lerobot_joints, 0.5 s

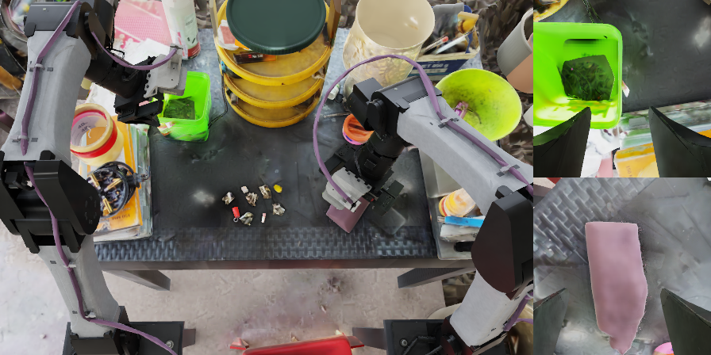R joints 24 113 90 -82 -24 -118, 282 -141 83, -39 27 -88, 65 76 -5, 87. L joints 1 126 125 -89 35 95, 426 247 158, 2 -57 -82, -100 6 -6, 54. Camera 39 47 815, 35 -1 -94, -1 -100 1
{"right_j1.pos": 23.9, "right_j2.pos": 113.5, "right_j3.pos": 90.5, "right_j4.pos": -82.4, "right_j5.pos": -23.9, "right_j6.pos": -118.3, "right_grip.pos": 100, "left_j1.pos": 0.7, "left_j2.pos": 125.8, "left_j3.pos": 125.3, "left_j4.pos": -88.8, "left_j5.pos": 34.8, "left_j6.pos": 95.1, "left_grip.pos": 62}

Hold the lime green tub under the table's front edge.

{"right_j1.pos": 25.6, "right_j2.pos": 115.3, "right_j3.pos": 82.2, "right_j4.pos": -74.4, "right_j5.pos": -27.0, "right_j6.pos": -118.4, "right_grip.pos": 100, "left_j1.pos": -1.1, "left_j2.pos": 125.4, "left_j3.pos": 110.7, "left_j4.pos": -75.7, "left_j5.pos": 34.8, "left_j6.pos": 96.0, "left_grip.pos": 61}
